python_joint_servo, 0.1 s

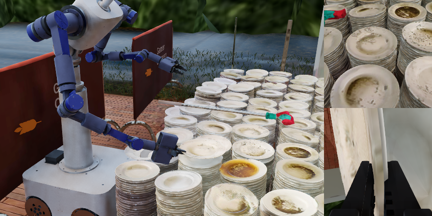R joints -21 67 29 -59 21 -13 105, 564 -165 599, 72 59 -36, -27 -23 -93, 4. L joints 72 92 -79 -124 24 29 -17, 383 433 858, 93 0 -36, 0 -100 -2, 82. Camera 995 -1688 1411, -32 88 -34, 94 34 0
right.servo_j([-0.371, 1.164, 0.501, -1.028, 0.358, -0.233, 1.838])
right.gripper.move(0.004)
left.servo_j([1.253, 1.600, -1.381, -2.156, 0.416, 0.507, -0.302])
left.gripper.move(0.082)

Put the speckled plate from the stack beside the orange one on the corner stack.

right.servo_j([-0.381, 1.139, 0.513, -1.078, 0.371, -0.223, 1.832])
right.gripper.move(0.000)
left.servo_j([1.255, 1.602, -1.385, -2.149, 0.416, 0.498, -0.303])
